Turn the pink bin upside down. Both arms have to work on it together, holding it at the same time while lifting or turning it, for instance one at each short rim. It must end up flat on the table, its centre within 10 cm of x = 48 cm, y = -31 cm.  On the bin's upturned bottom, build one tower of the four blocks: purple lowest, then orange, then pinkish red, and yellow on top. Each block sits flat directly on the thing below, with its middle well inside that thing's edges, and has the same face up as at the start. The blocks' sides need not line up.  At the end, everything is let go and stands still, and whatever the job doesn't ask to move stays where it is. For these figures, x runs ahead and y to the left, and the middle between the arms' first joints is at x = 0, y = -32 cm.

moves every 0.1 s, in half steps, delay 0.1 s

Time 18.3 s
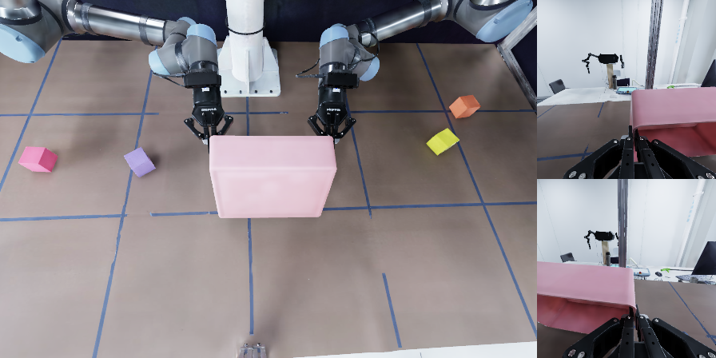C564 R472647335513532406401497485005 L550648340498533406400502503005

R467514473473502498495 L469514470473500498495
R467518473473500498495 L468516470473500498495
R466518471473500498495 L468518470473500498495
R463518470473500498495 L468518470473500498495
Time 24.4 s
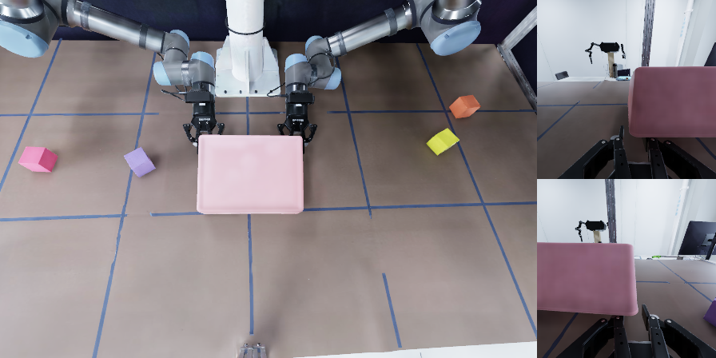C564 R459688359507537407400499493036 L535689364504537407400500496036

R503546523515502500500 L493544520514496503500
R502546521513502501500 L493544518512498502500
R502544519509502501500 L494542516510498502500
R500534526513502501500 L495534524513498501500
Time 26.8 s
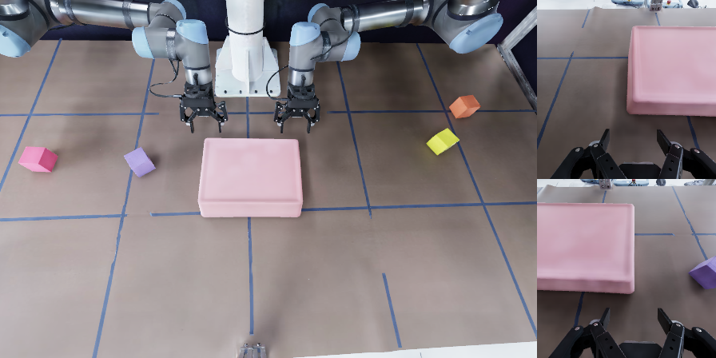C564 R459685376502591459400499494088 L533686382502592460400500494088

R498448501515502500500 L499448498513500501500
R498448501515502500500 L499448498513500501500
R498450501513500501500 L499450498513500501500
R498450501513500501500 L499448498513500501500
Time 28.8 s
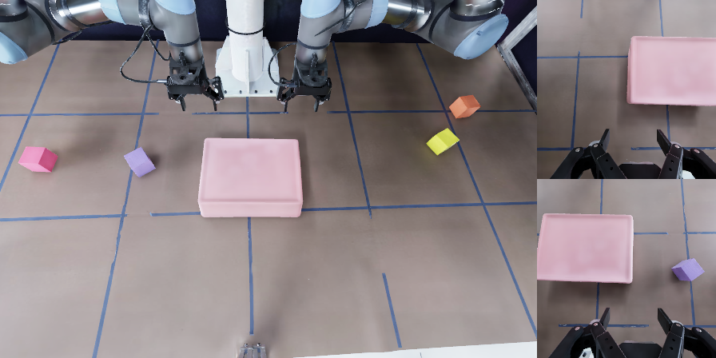C564 R459656377500599488400500494088 L533656382501599489400500494088

R498488501 L499488498
R498492501 L499492498
R498494501 L499494498
R497496499 L499496498
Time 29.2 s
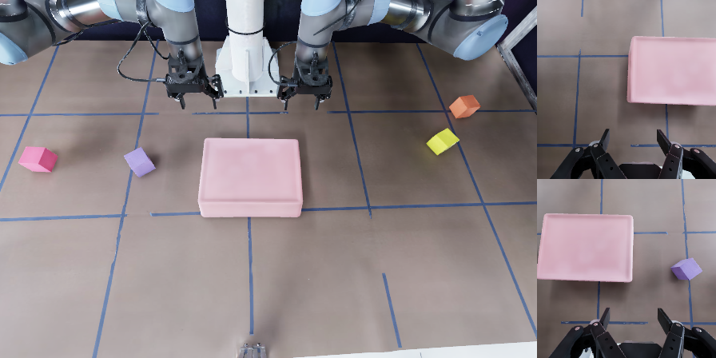C564 R459655377500599489400499494088 L533655382501600490400501493088

hold
hold
hold
hold
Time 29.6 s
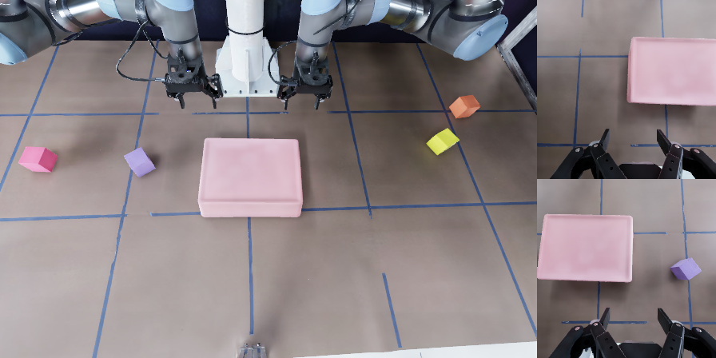C564 R459654377500599489400500494088 L533654382501600490400500493088

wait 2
L508504499
L529516492502504495500
L563534484505506487500
L604552473513508479500
L650572464518510471500
L698586458525510463500
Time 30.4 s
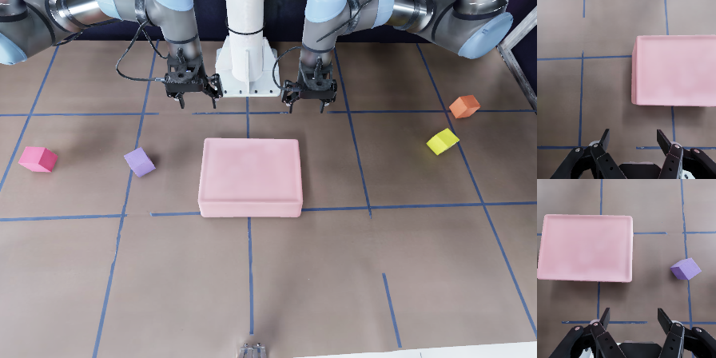C564 R459654377500599489400500494088 L541658380506600493400506496088

L743596458533510460500
L702576468528508468500
L733576474534506468500
L763572484541504469500
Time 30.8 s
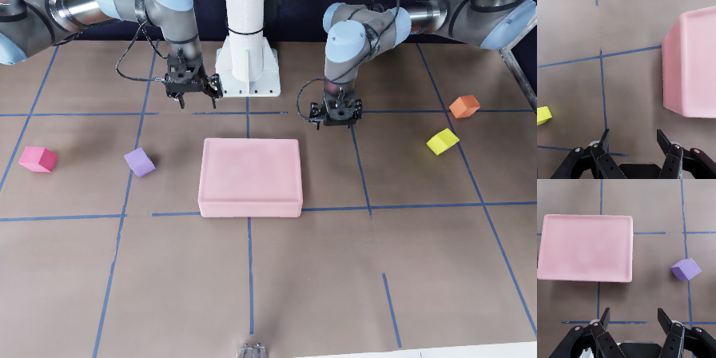C564 R459654377500599489400500494088 L566669375521598504402521502088

L716556490535502476500
L755556501542498475500
L787552518550494479500
L735538519541494484500
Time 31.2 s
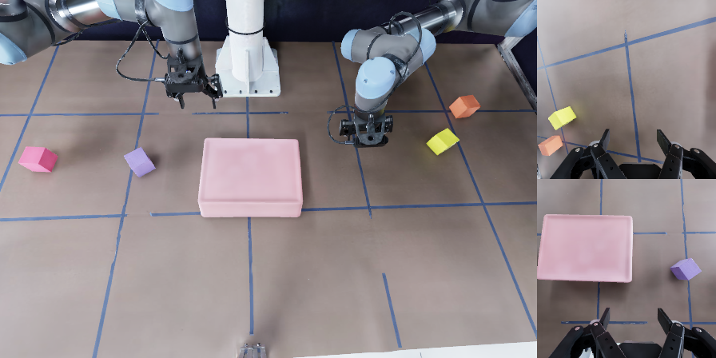C564 R459654377500599489400499494088 L595676373532593519405531507088

L767534539547490488500
L696522535534492494500
L733520554542486497500
L761516579546480502500
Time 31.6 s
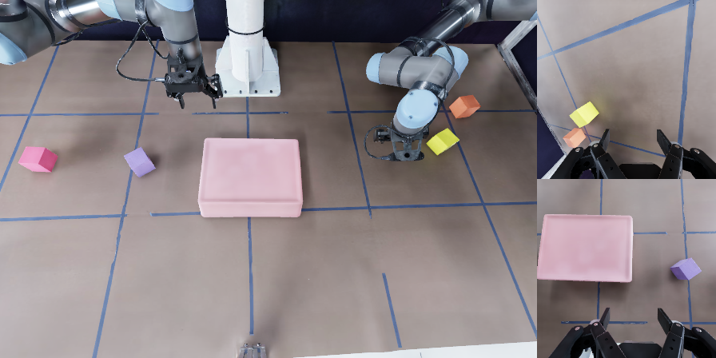C564 R459654377500599489400499494088 L624680377536586536407534510088

L715512569538482503500
L737508594542476510500
L744502617542472517500
L692500598532476514500
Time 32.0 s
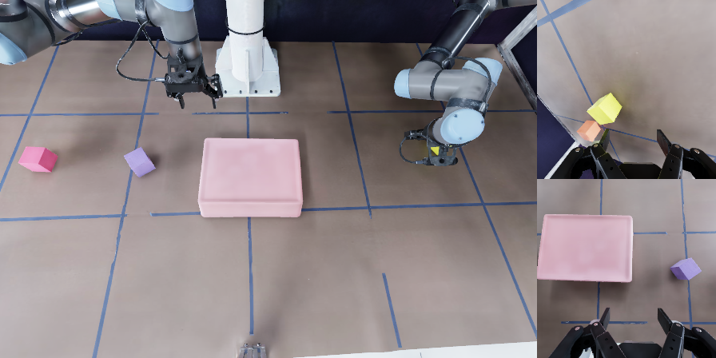C564 R459654377500599489400499494088 L653681386530579553405531508088

L699496619533472521500
L695494634531468526500
L695494653529462531500
L687492666524460535500
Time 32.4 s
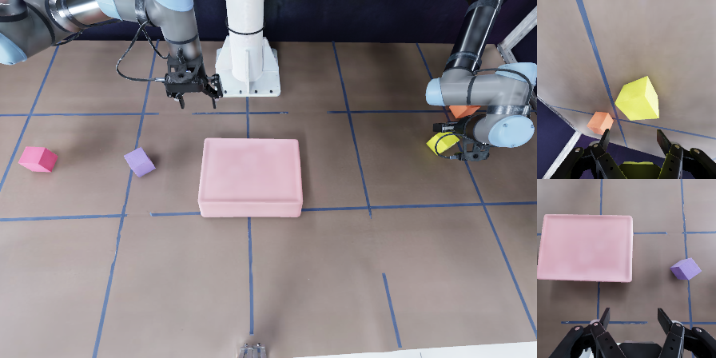C564 R459654377500599489400499494088 L674681398519573565403523502088

L667492665518460536500
L639494656512462534500
L612496639508466529500
L584498614504472524500
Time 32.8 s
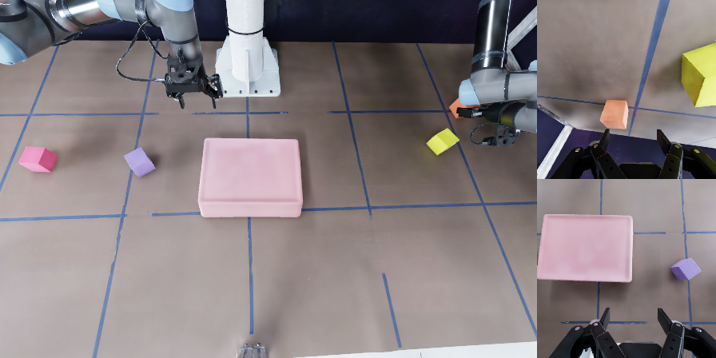C564 R459654377500599489400499494088 L697680420495568573401508486088

L558498584503478518500
L536500554500486511500
L521500533501492506500
L510500518
